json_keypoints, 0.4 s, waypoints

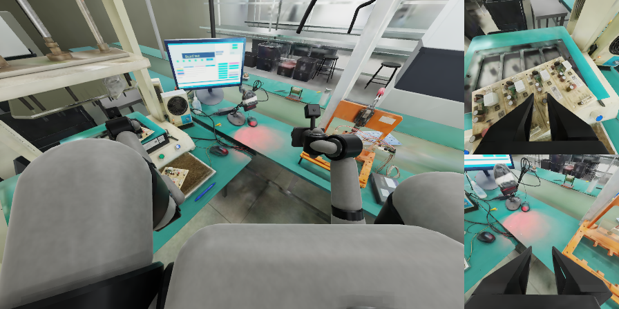R 533 -199 218, 87 0 -50, 0 -100 0, 36. L 574 531 169, 60 51 -61, 62 -78 -4, 24. Base. Camera 63 59 585, 70 1 -72, 1 -100 0
{"right": {"points": [428.8, -198.9, 278.1, 532.6, -170.9, 217.9, 532.7, -226.9, 218.1]}, "left": {"points": [502.5, 469.9, 242.6, 588.0, 514.4, 168.0, 560.8, 548.5, 169.8]}, "base": [0.0, 0.0, 0.000]}

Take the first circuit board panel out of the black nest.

{"right": {"points": [428.8, -198.8, 278.1, 532.6, -171.0, 217.9, 532.7, -226.5, 218.1]}, "left": {"points": [505.5, 469.0, 241.1, 584.8, 522.2, 167.7, 572.4, 537.8, 168.4]}, "base": [-0.1, 0.0, 0.000]}
